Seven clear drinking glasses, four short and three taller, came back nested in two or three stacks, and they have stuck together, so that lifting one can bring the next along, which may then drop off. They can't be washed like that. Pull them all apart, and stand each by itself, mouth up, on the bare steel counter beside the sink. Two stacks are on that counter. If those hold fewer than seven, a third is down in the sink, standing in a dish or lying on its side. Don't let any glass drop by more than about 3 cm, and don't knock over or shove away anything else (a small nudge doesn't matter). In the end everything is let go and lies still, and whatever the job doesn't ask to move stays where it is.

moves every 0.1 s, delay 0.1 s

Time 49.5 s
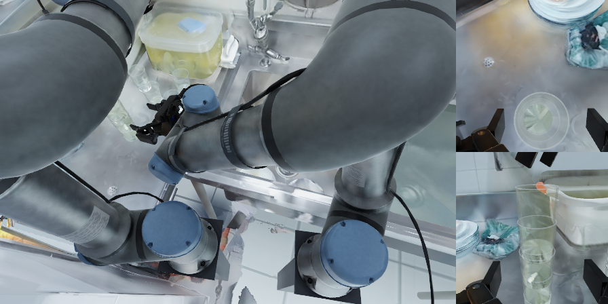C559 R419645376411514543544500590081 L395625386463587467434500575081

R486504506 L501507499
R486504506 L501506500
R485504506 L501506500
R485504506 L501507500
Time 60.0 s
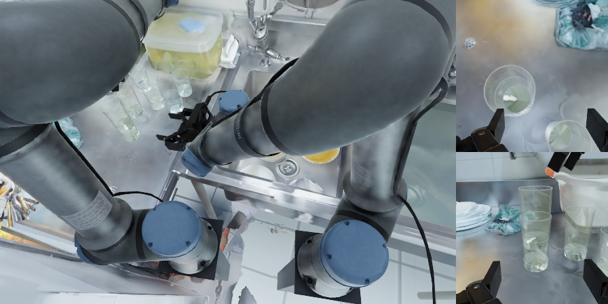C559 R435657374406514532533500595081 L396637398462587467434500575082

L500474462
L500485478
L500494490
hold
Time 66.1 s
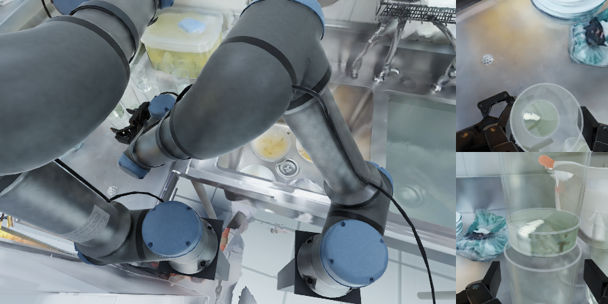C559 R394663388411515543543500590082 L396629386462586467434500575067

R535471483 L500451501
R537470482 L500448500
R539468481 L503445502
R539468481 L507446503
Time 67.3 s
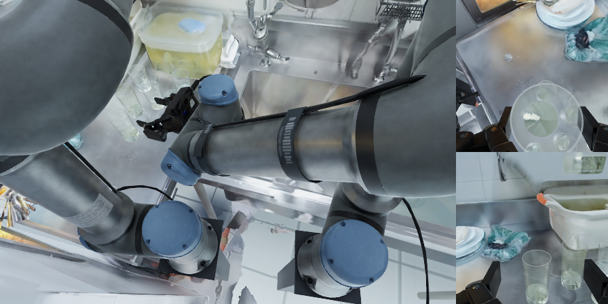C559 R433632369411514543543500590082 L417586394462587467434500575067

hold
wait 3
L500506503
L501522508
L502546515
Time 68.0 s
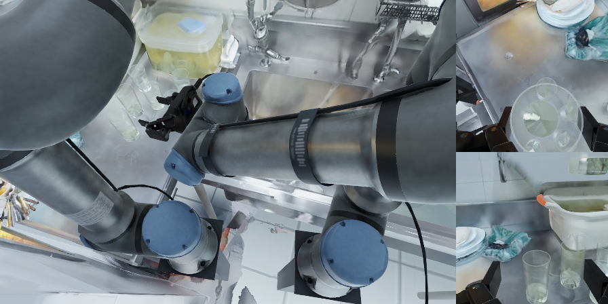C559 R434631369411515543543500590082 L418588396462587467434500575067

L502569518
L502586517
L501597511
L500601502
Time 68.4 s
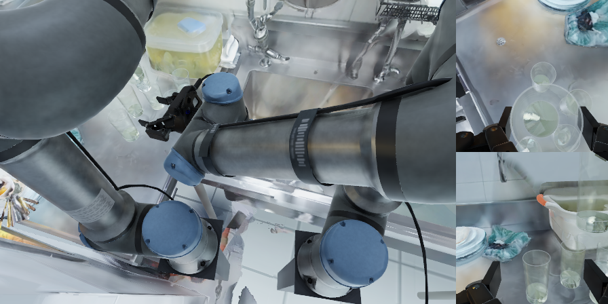C559 R434631369411515543543500590082 L419612401462587467434500575067

L499599494
L498591486
L497577482
L497559482
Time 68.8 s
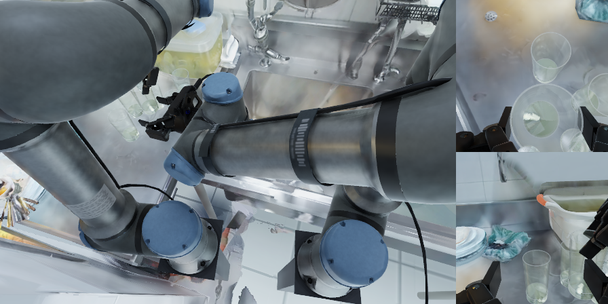C559 R434631369411515543543500590082 L418650398462587467434500575067

L498537488
L499516494
L499504498
hold
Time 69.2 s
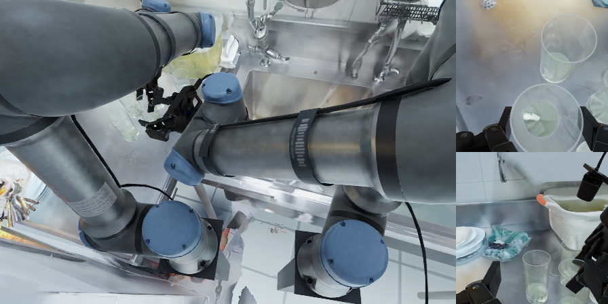C559 R434631369411515543543500590082 L418660395462587467434500575067

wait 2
L499506500
L500511500
L500512500
L500508500
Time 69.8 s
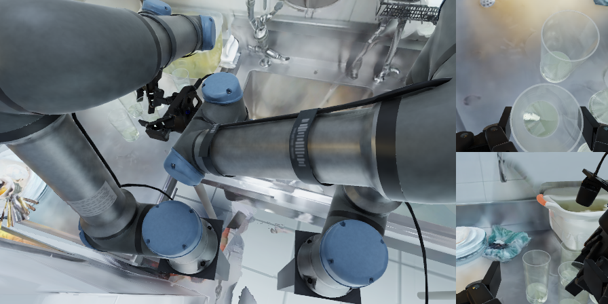C559 R434631369411515543543500590082 L418662395462587467434500575067

L500504500499500500514
L500502500499500500514
L500501500500500500514
L500500501500500500510
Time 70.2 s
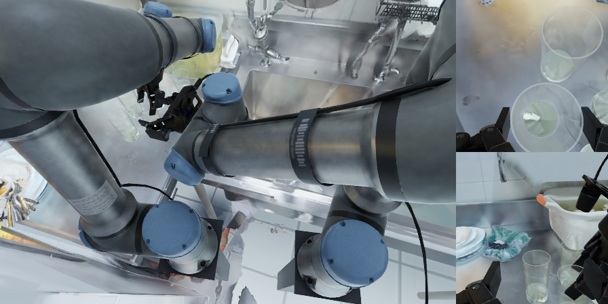C559 R434631369411515543543500590082 L418663395462586467434500575081

hold
hold
hold
hold
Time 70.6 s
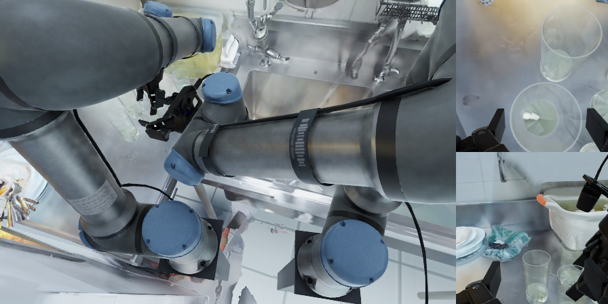C559 R434631369411515543543500590082 L418663395462586467434500575081

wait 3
L500484500
L500468500
L500448500
L500442500
L500443500
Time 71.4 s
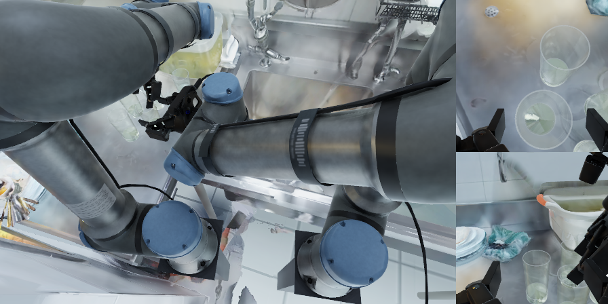C559 R434631369411515543543500590082 L418651395462586466434501575081

L500450500
L500471500
L500487500
hold
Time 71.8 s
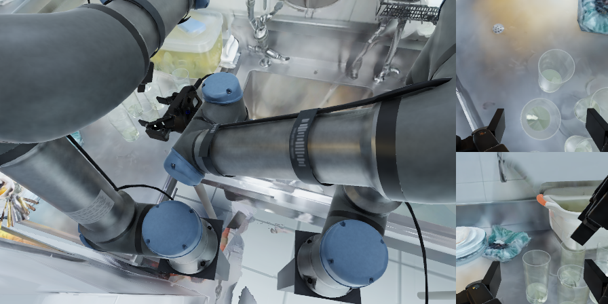C559 R434631369411515543543500590082 L418636395462586467434500575081

hold
hold
hold
hold
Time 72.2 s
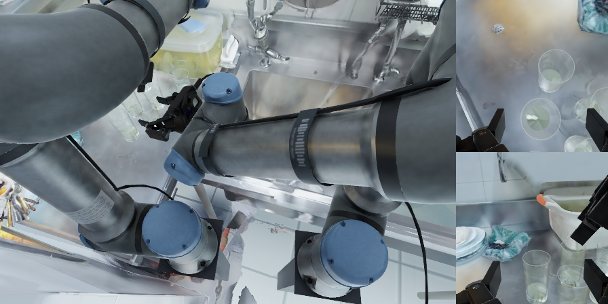C559 R434631369411515543543500590082 L418636395462586467434500575081

hold
hold
hold
hold
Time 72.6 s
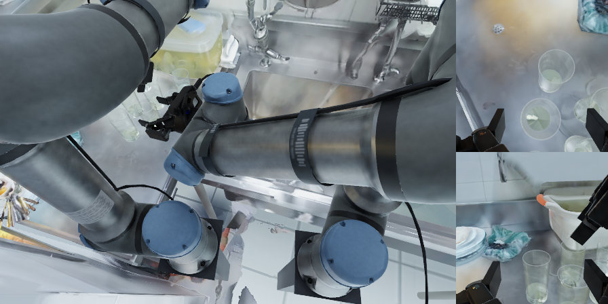C559 R434631369411515543543500590082 L418636395462586467434500575081

hold
hold
hold
hold
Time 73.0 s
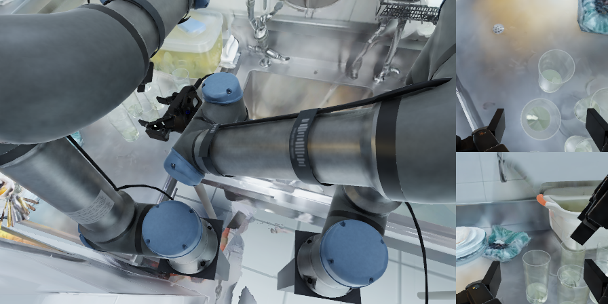C559 R434631369411515543543500590082 L418636395462586467434500575081

done
